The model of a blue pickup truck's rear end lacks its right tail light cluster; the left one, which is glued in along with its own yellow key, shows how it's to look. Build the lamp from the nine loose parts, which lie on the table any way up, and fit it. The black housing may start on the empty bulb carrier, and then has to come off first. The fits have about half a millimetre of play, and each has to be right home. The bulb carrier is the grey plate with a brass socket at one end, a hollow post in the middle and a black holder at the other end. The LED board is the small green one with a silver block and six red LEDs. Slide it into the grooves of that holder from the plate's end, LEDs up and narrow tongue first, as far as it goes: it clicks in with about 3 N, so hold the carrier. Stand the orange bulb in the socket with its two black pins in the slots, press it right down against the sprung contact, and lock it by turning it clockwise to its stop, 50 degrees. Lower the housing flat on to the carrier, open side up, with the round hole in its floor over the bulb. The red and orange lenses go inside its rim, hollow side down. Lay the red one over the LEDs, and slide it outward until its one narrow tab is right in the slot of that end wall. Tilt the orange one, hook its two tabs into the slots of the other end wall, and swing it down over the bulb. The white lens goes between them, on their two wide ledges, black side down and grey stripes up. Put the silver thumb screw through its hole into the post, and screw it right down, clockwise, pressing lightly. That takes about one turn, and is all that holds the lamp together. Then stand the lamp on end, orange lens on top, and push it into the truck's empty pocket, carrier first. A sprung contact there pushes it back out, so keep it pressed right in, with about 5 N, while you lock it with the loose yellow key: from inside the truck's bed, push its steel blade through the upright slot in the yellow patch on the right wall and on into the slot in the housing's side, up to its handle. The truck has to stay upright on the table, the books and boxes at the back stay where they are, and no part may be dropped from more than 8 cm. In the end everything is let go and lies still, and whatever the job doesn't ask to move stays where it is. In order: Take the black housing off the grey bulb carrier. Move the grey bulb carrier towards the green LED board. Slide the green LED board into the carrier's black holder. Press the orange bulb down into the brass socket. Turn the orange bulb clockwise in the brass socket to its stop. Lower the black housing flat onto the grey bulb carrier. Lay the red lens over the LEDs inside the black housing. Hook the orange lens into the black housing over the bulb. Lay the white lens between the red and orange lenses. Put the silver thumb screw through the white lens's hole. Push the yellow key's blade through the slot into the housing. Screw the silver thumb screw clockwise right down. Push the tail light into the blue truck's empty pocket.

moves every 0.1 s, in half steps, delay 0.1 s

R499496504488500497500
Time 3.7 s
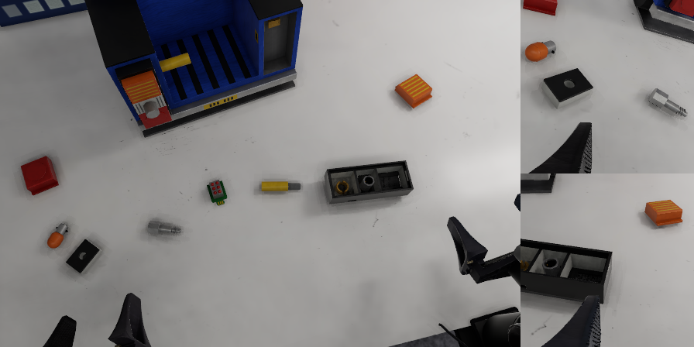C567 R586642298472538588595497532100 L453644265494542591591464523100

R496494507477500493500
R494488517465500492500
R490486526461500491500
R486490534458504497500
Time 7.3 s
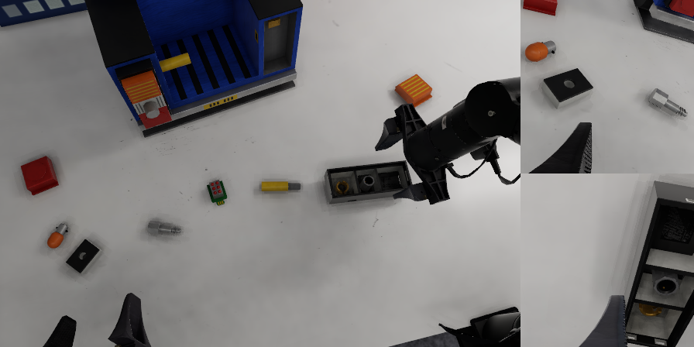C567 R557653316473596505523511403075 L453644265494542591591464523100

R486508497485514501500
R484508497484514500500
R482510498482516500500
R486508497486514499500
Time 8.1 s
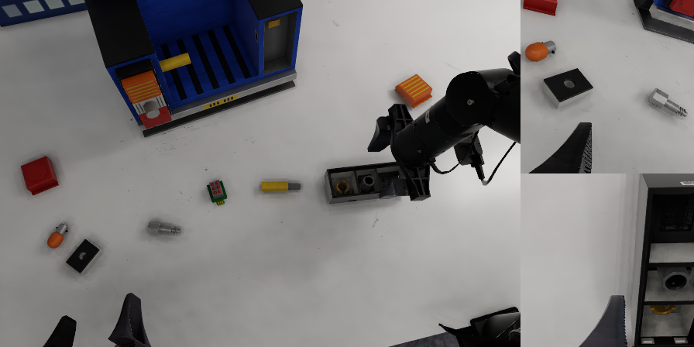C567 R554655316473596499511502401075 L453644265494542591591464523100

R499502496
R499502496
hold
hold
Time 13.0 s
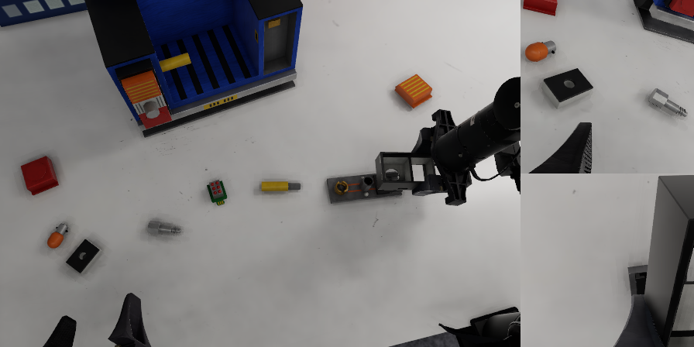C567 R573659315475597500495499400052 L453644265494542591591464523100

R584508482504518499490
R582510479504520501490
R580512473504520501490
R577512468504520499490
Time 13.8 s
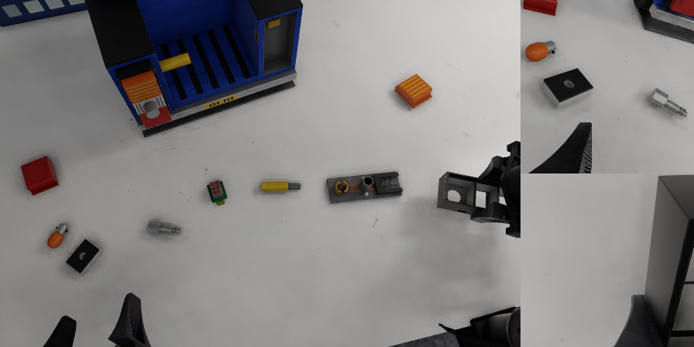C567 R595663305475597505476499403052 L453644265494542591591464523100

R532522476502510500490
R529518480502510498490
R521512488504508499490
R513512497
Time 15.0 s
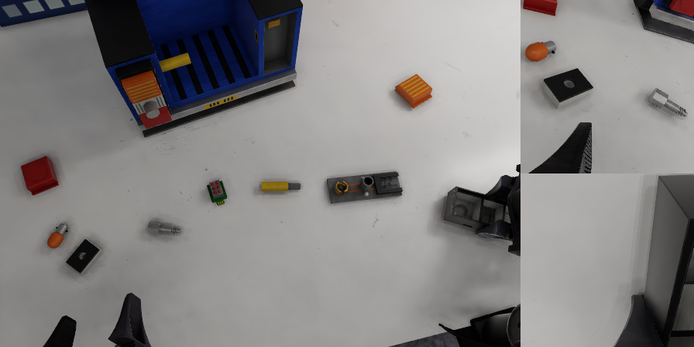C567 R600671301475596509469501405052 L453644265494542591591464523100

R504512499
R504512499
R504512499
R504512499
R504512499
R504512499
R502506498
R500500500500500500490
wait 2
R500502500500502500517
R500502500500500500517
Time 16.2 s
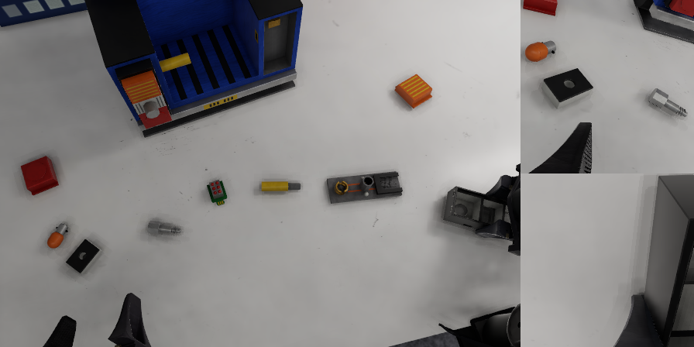C567 R600671301475596509470501405056 L453644265494542591591464523100

R502502498500500500512
hold
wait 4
R507470495
R515438495
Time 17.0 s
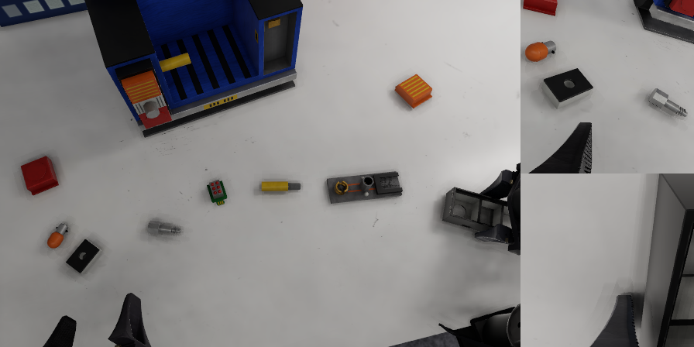C567 R600671302475596510469502405068 L453644265494542591591464523100

R513424499501488494500
R508424502500474490500
R499450506501462488500
R490472508501456486500
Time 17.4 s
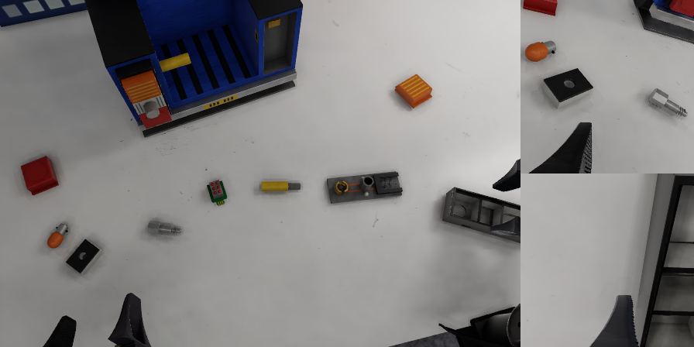C567 R602660303477597508479504402068 L453644265494542591591464523100

R483488513503452486496
R480492514503452484500
R480494518503450484495
R479494520505452485500
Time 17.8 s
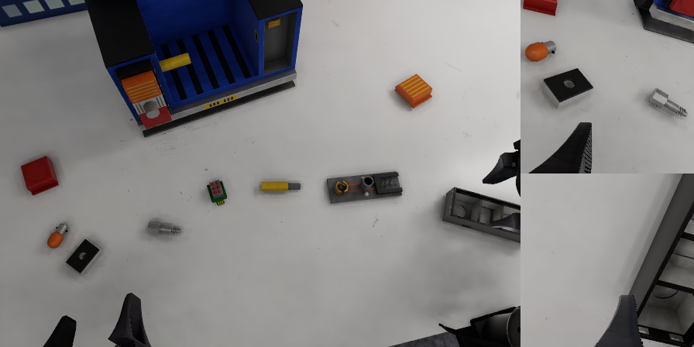C567 R598659304481598505502506400064 L453644265494542591591464523100

R479494522507452485495
R476494523507452485500
R474494525509450486495
R474494527509450486500
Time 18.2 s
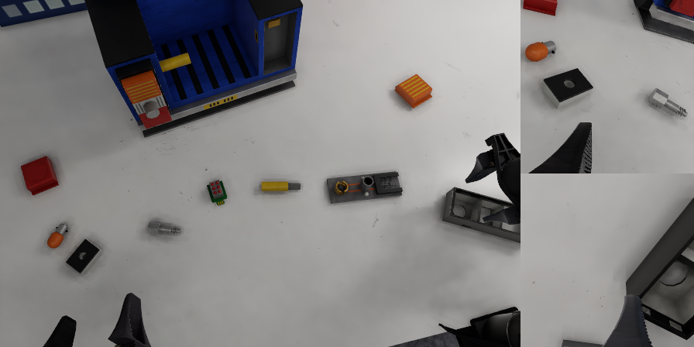C567 R593658307487599503532507405058 L453644265494542591591464523100

R471492528511450486495
R469492528511452486500
R467490528511452486495
R463490527513452487500
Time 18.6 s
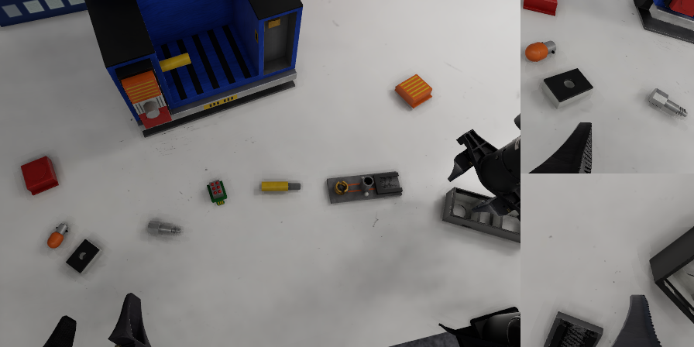C567 R587658310492600504556508418052 L453644265494542591591464523100

R461490526513450487495
R459490526513450487500
R456488525513452489494
R454488524515452489500
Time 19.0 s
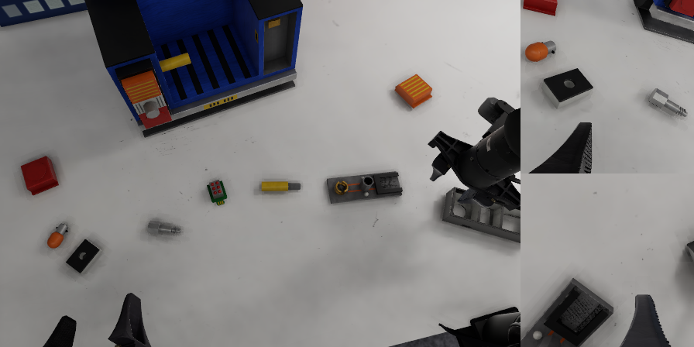C567 R581657312496600507575508434047 L453644265494542591591464523100

R450488522515452489494
R448488521515450489500
R447486519515450489500
R445486518516450491500
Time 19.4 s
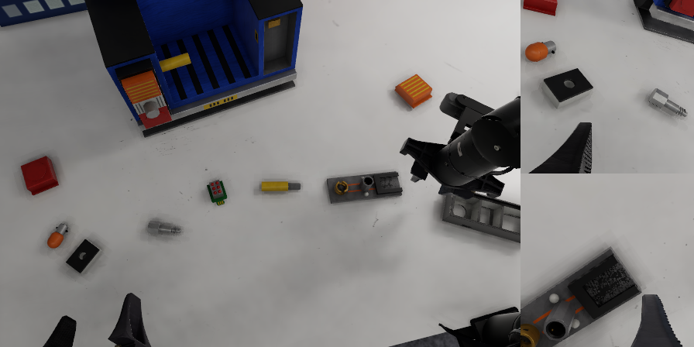C567 R572656314499599512591506459040 L453644265494542591591464523100

R441484516516452491500
R440484513516452491500
R459486511513468495500
R463488508511470496500
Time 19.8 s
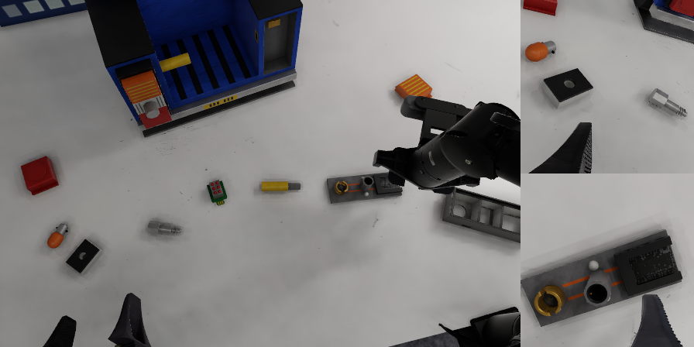C567 R563655314499598518599504483040 L453644265494542591591464523100

R464490506511472496500
R460490505511472496500
R470490508509478498500
R474490508509482498500
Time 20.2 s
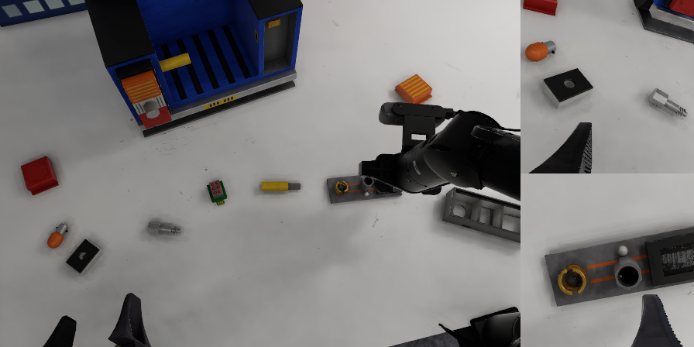C567 R558655313498598520600503496040 L453644265494542591591464523100

R477490509509484498500
R477488509509484498500
R477488509509484498500
R477488509508484500500
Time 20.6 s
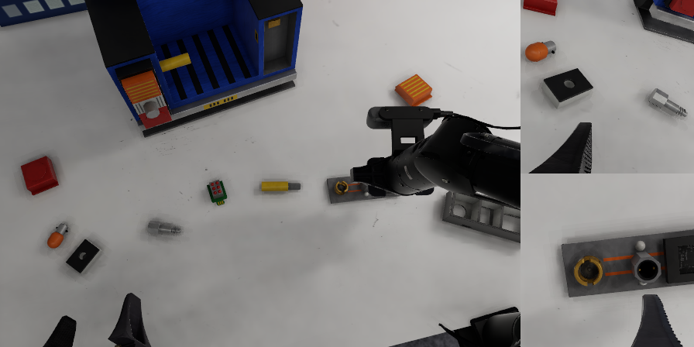C567 R555655313498598522600502503040 L453644265494542591591464523100

R477488509508484500500
R481490510508488500500
R487490511506492499500
R492492510506494499500
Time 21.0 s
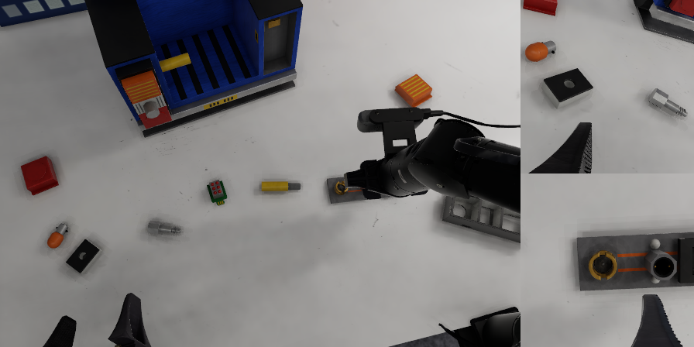C567 R553654312497597523600501509040 L453644265494542591591464523100

R493492511506496501500
R493492511506496501500
R493492511
R496492509
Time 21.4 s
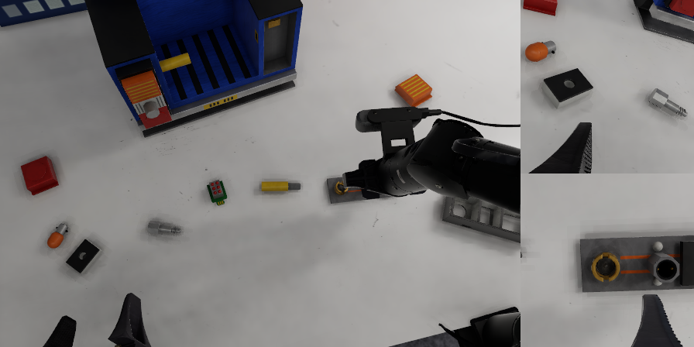C567 R553654313496597524600501510040 L453644265494542591591464523100

R497494505
R497496503
hold
hold
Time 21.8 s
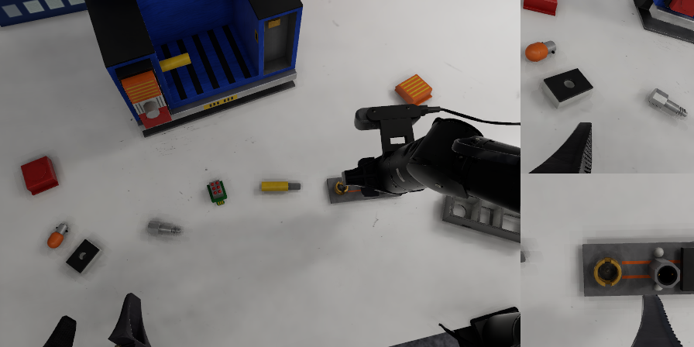C567 R553654314496597525599501511040 L453644265494542591591464523100

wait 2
R502522502498502500500
R501540506
R503540505
R505544503
R507542504
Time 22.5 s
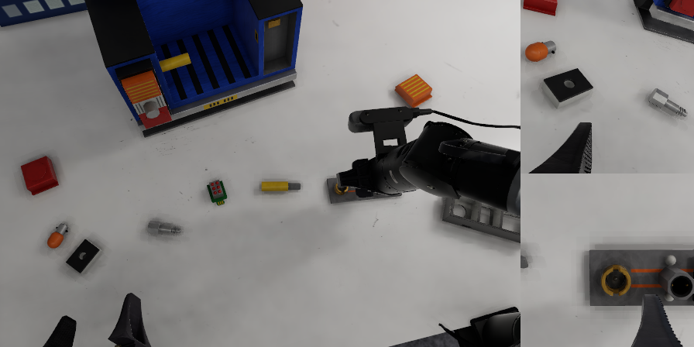C567 R551658315495596526599502513040 L453644265494542591591464523100

R507542506498506498500
R509538504498506498500
R510532502498506498500
R510528502
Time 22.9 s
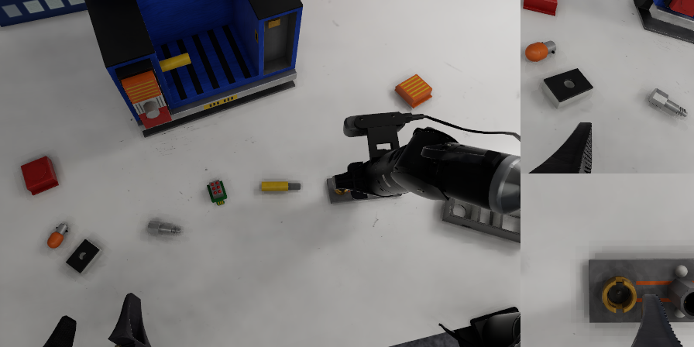C567 R551663316495596526599501512040 L453644265494542591591464523100

R510526502
R508526502498502498500
R508526502
R510520500
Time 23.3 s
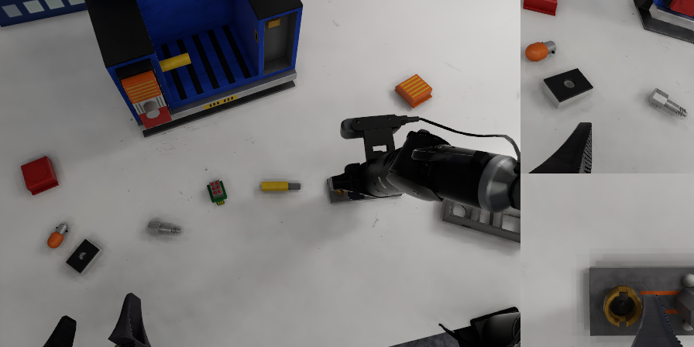C567 R550666317495596527599501513040 L453644265494542591591464523100

R511514498
R513514497496504499500
R513514497497504497500
R513514495497504497500
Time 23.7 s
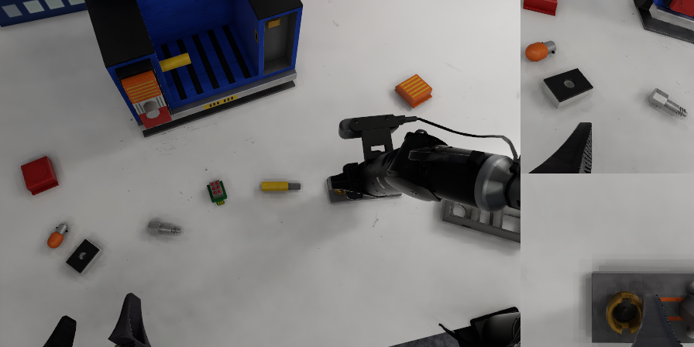C567 R550666318494596528599502513040 L453644265494542591591464523100

R514514493495506497500
R514512493495504497500
R512512492497504497468
R510510494497502497468
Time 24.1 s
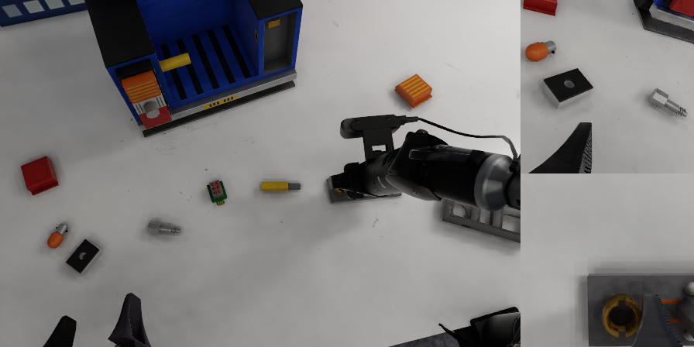C567 R551668317496597526599500512026 L453644265494542591591464523100

R500498500500502500482
R497494503502500502491
R497494503502500502491
R497494503500500502491
R498494502
R498494502
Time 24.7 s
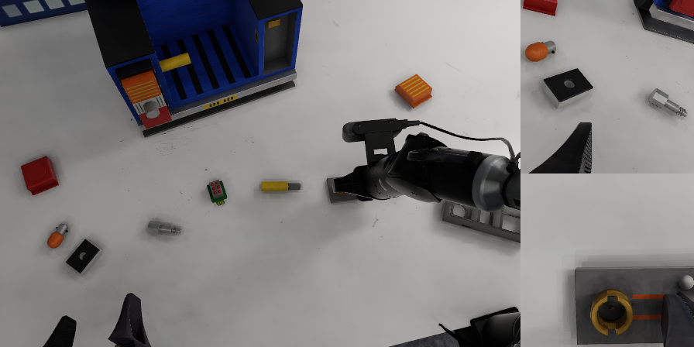C567 R552668317497597525599500511018 L453644265494542591591464523100

R496496501
R496496501
R498496502
R498496502
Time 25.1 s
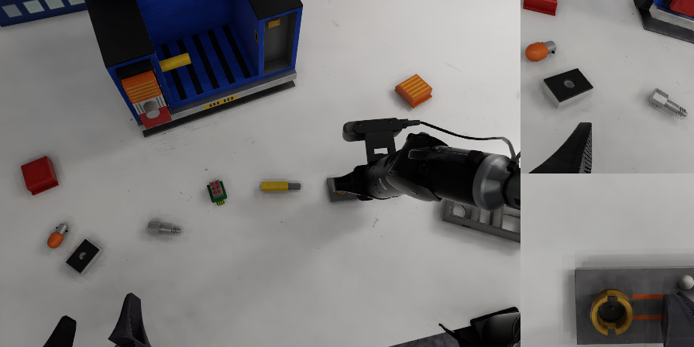C567 R552668317496597525599501511018 L453644265494542591591464523100

hold
hold
hold
R496462499
R495426497
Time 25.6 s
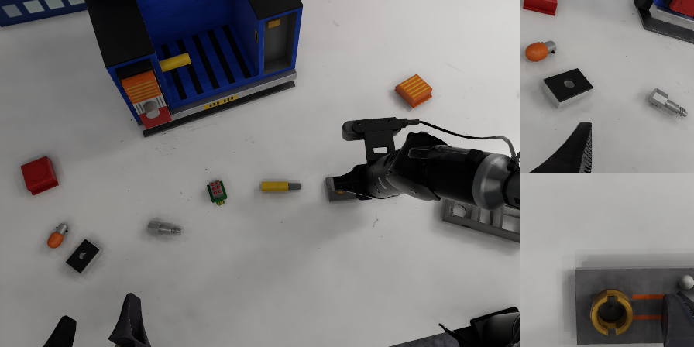C567 R551667317496597525599501511018 L453644265494542591591464523100

R475434474500490502490
R456460451500478500490
R448486439498472498490
R447500435498472498490
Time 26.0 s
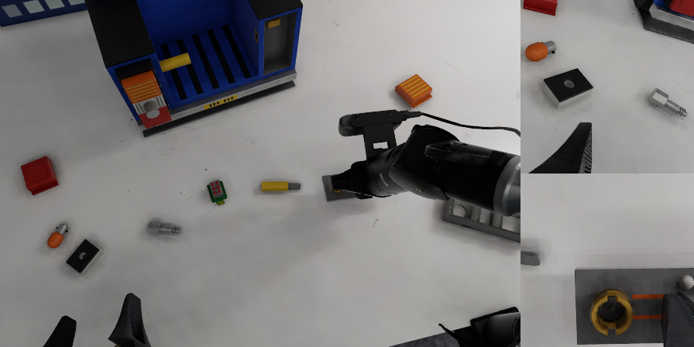C567 R546658312494597525598501519018 L453644265494542591591464523100

R448506431500472498490
R446512429500470498490
R465512447500480498490
R474520451500480498490
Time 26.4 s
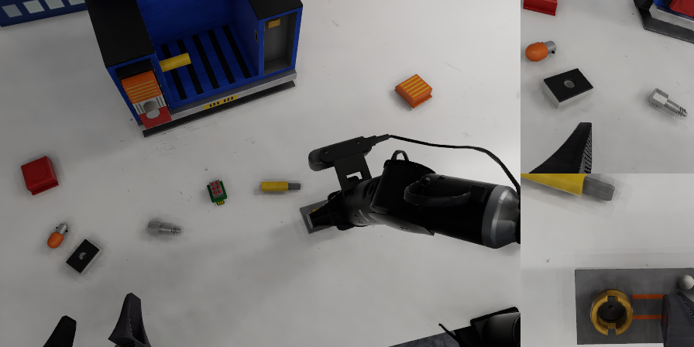C567 R538658302490597523594502533018 L453644265494542591591464523100

R478526452500482498490
R476528454500480498490
R476526460502482498490
R485520474502488498490
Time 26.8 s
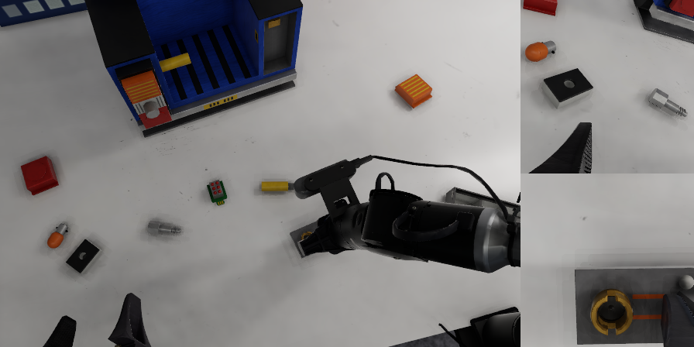C567 R533661294488597522590501543018 L453644265494542591591464523100

R493526486502494498490
R497530493
R499532496
R499530496
